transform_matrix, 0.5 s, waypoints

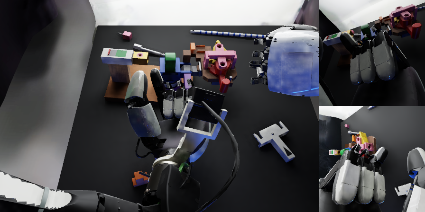R 463 -186 110, 40 -11 -91, -25 -97 1, 35, tips 40 102 68, 43 41 74, 23 74 4, 38 72 -10, 49 71 -26. L 419 60 136, 73 65 20, 62 -51 -60, 28, tips 34 -100 74, 34 -44 76, 17 -76 7, 31 -76 -4, 42 -80 -24. Camera 138 46 463, 56 0 -83, -4 -100 -3
right matrix: 0.882 -0.252 0.398 0.463 -0.227 -0.968 -0.108 -0.186 0.412 0.005 -0.911 0.110; gripper: 0.035; thumb: 0.040 0.102 0.068; index: 0.043 0.041 0.074; middle: 0.023 0.074 0.004; ring: 0.038 0.072 -0.010; little: 0.049 0.071 -0.026
left matrix: 0.283 0.620 0.732 0.419 -0.563 -0.510 0.650 0.060 0.777 -0.596 0.205 0.136; gripper: 0.028; thumb: 0.034 -0.100 0.074; index: 0.034 -0.044 0.076; middle: 0.017 -0.076 0.007; ring: 0.031 -0.076 -0.004; little: 0.042 -0.080 -0.024

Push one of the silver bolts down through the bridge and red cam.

right matrix: 0.845 -0.346 0.407 0.466 -0.309 -0.938 -0.155 -0.231 0.435 0.006 -0.900 0.049; gripper: 0.032; thumb: 0.040 0.103 0.068; index: 0.043 0.040 0.074; middle: 0.023 0.074 0.005
left matrix: 0.282 0.621 0.731 0.419 -0.564 -0.509 0.650 0.060 0.776 -0.596 0.207 0.136; gripper: 0.034; thumb: 0.034 -0.099 0.074; index: 0.034 -0.045 0.076
